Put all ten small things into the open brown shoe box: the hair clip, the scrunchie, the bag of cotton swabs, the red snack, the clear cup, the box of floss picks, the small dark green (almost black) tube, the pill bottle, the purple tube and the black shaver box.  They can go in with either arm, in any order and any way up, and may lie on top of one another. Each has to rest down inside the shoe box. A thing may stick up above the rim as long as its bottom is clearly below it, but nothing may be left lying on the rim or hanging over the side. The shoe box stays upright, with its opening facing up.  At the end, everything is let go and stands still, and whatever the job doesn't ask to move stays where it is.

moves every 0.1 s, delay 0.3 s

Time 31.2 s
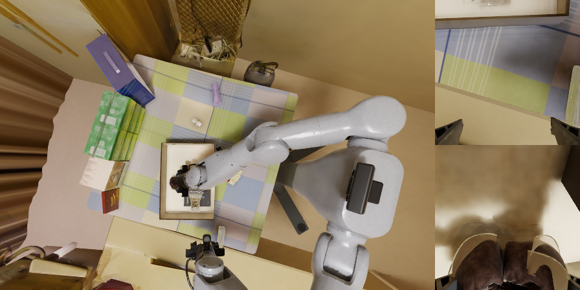C586 R449775222442579480503478403050e543679263 L484736166483598505598517497052e538610147

R501499499500500500515
R500499501500500501512
R499498501
R503487503
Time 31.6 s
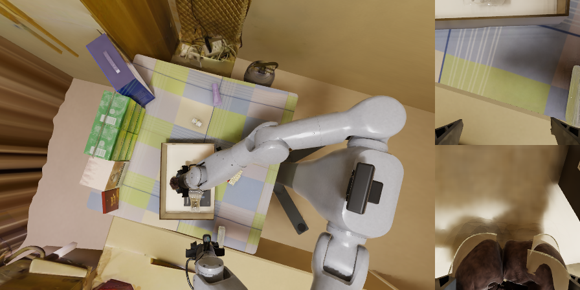C586 R449775221442579480504478403057e542678263 L484736166483598505598517497052e538610147

R507474505
R515456510500507497500e486449534
R522444513500513495500e490444537
R531441512498519494500
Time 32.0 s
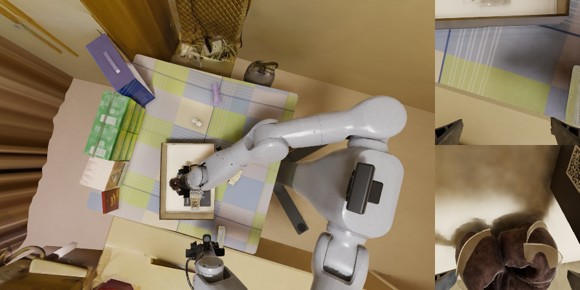C586 R451773221442579479504478403064e541673266 L484736166483598505598517497052e538610147

R539446516500523494500
R549459517501525495500
R554471517501527495500
R561487519501527496500
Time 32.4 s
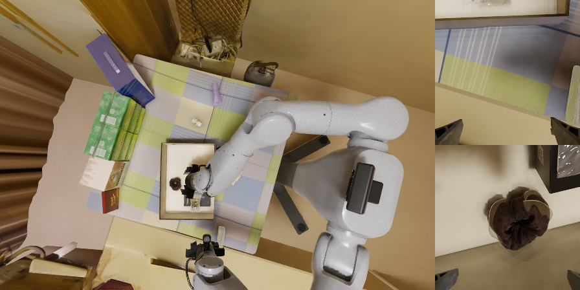C586 R462754227446584493480479404064e538653277 L484736166483598505598517497052e538610147

R562495519501526498500
R564507519502523499500
R563513518503520500500
R558522516502512499500
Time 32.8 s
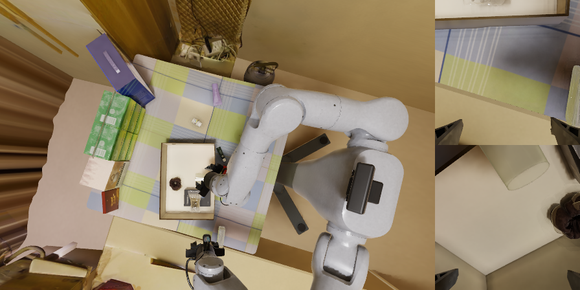C586 R485744235452586516442482420064e539643282 L484736166483598505598517497052e538610147

R551527513501505499500
R538525512
R525518514502501503500e505475458
R514510513503500503500e504487474
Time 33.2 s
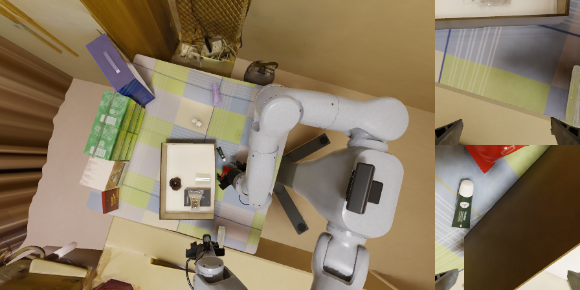C586 R508750241458586528424484437064e539644282 L484736166483598505598517497052e538610147

R504502507503498501500
hold
R501499502
R501499501
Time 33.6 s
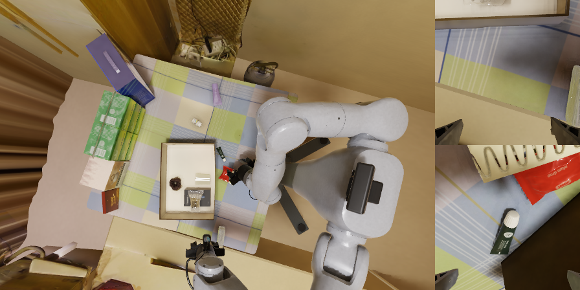C586 R517757244458586529423484438064e540638272 L484736166483598505598517497052e538610147

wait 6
R496512502500500500479
R493525504500500500479
R489534506500500500489
R488537507
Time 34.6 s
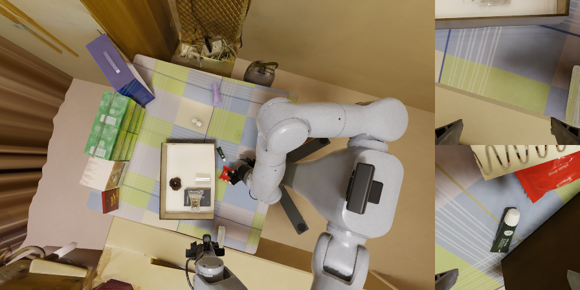C586 R517757245458586530424484438059e539639271 L484736166483598505598517497053e538610147

R488533508
R490528508
R492520505
R494515504
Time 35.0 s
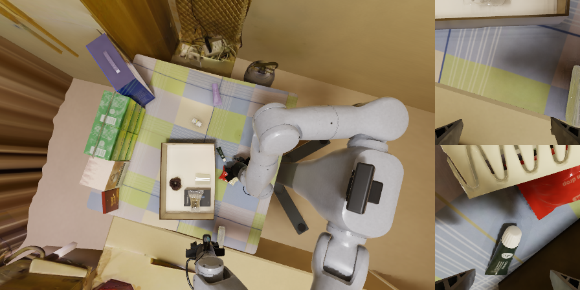C586 R512770248458586530423484438044e538648270 L484736166483598505598517497052e538610147

R495512502
R495511503
R497507501
R498503500
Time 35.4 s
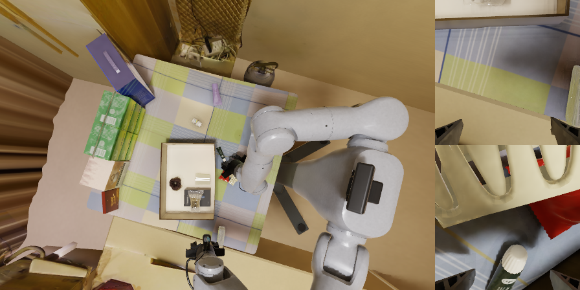C586 R509777250458586530423484438044e538654270 L484736166483598505598517497052e538610147

hold
hold
hold
hold
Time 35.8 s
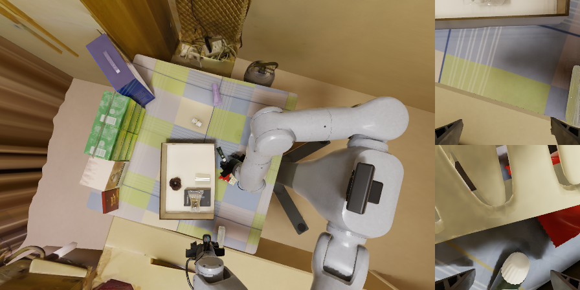C586 R508779251458586530423484438044e538655269 L484736166483598505598517497053e538610147

R500501499500500500460
R500501499500500500460
R500502500500500500471
R500502501500500500485
R500501501500500500485
R500501501500500500485
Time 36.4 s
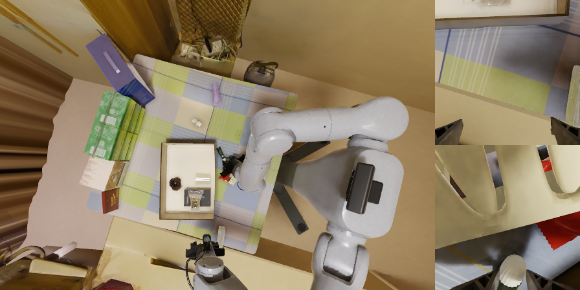C586 R508779250458586530423484438015e538655269 L484736166483598505598517497053e538610147

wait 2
R503491499
R505480497
R507460494
R508447493
R501437492
R494433493
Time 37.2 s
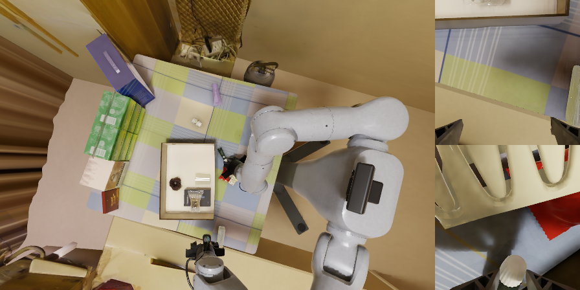C586 R510774249458586530424485437015e538651270 L484736166483598505598517497053e538610147

R474441496
R459451499
R442467505
R433481507
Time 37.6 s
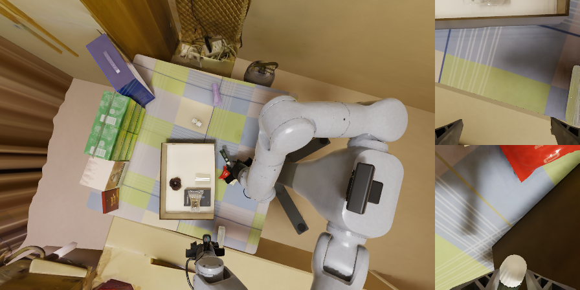C586 R511751246460587530423486437015e541632271 L484736166483598505598517497053e538610147

R432500510
R435513507e485538499
R447533506e482554500
R456547505
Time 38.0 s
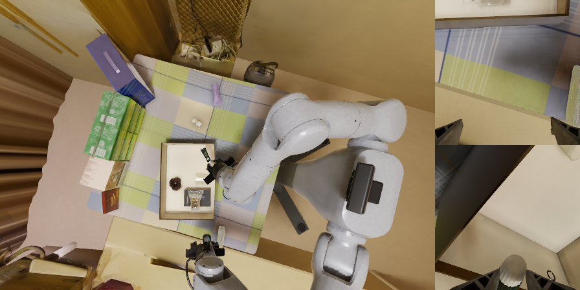C586 R488741248458586529424485437015e544627269 L484736166483598505598517497053e538610147

R472555502
R481555499
R491550498e502560495
R495544498e506555496
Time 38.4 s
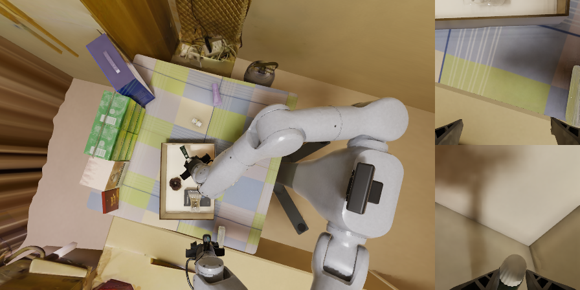C586 R466753251457585530424484437015e539646268 L484736166483598505598517497053e538610147

R501536498498502499490
R501527499
R500519498
R500514499
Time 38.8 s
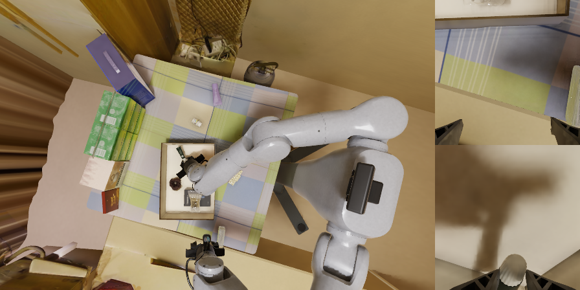C586 R460770251457585530424484437015e539667264 L484736166483598505598517497053e538610147

R501508499
R501503500
hold
hold
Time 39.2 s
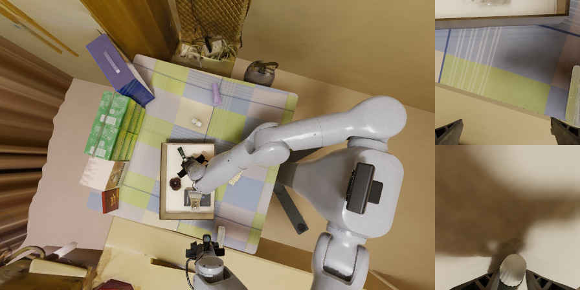C586 R460777251457585530424484438015e542676262 L484736166483598505598517497053e538610147

hold
R500500500500501499514
R500500500500501499513
R500500499500500500510
hold
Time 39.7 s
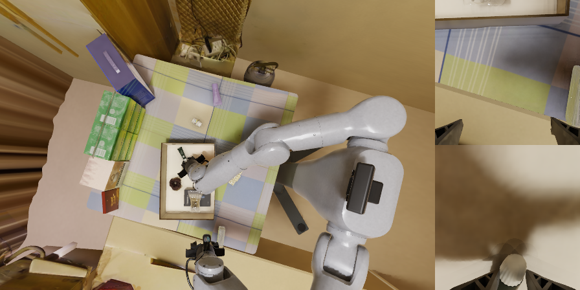C586 R460778251458586530423484438016e542677262 L484736166483598505598517497053e538610147

R499486501 L507500512500501499500
R499473501 L514500524499503499500
R498452502498500499500e486454526 L523500542498508498500
R498439504497500498500e488447532 L530500553497511497500
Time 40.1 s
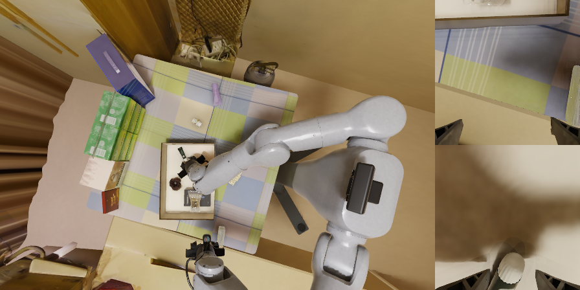C586 R461777250458586530423485438026e542675262 L484736166483598505599517497053e538610148

R503433512495501497500 L534503559497515496500
R509433519496501496500 L535505559497517495500e484503523
R520443532495501495500 L536509559497517495500e479508527
R528452540494500495500 L536511561498518495500
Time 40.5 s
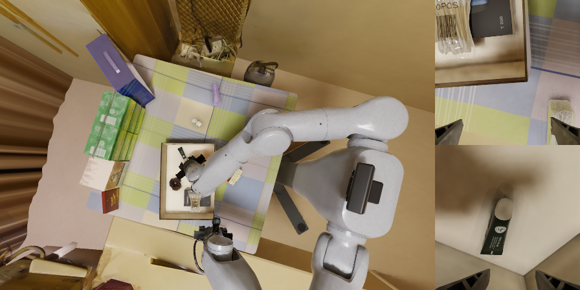C586 R462759250461588527423485438026e538658272 L494736183486599504598514486053e536608154

R537469550494500495500 L536515559497518495500
R539481552494501495500 L535518558497517495500
R543492555494501493500 L533520554498515496500
R543496555493501493500 L530521550499513496500e481525542
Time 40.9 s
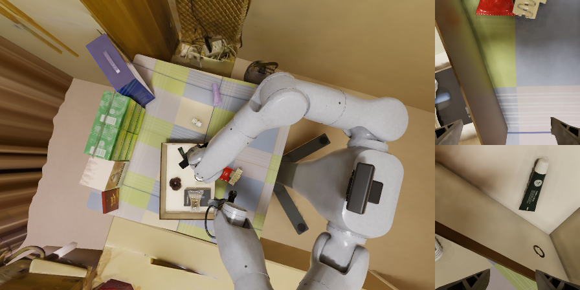C586 R472740262467592521423486438026e542637290 L507740207493600502593507463053e528610167

R544498555494501494500 L524518538499509497500e486523532
R544498555494502495500 L519514529499505498500
R544498554495502495500e546497548 L511507516
R543498554495502496500e549501544 L504503506
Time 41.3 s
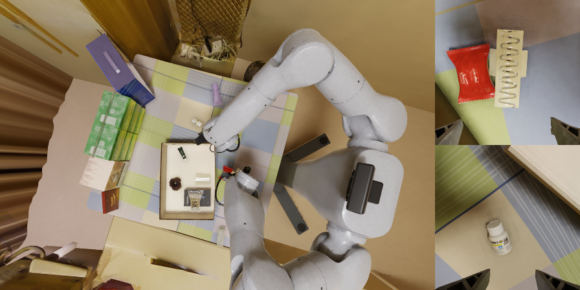C586 R490737283476596512422488438026e554627312 L519747228499600501584501446053e521617184

R541500548496502497500
R538499545498502498500
R529498534
R521498527
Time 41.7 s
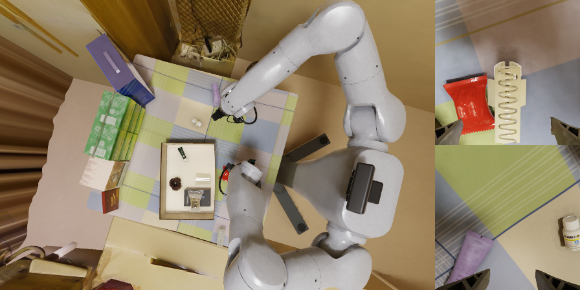C586 R508737304483598506421490439026e571625329 L523749233500600500583500444053e519621190

R511499514
R504500505
hold
hold
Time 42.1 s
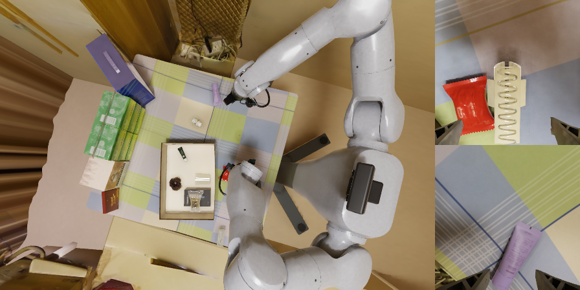C586 R518736316484599505421490440026e585625336 L523750233500600500582500443053e519621190

hold
L503512502
L505525505501501500500
L507536504
L505540502
L504536499
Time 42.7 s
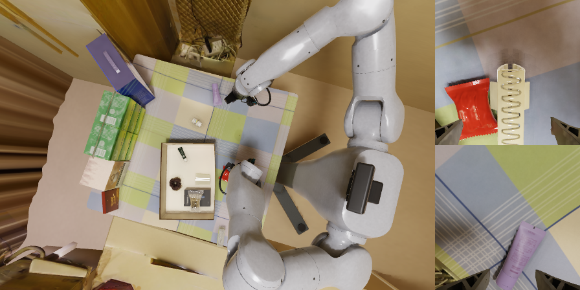C586 R519736317484599505420490440026e586626337 L523753235499600501582501443053e518624191

L503531498
L502523498
L502517499
L501513499e502505514
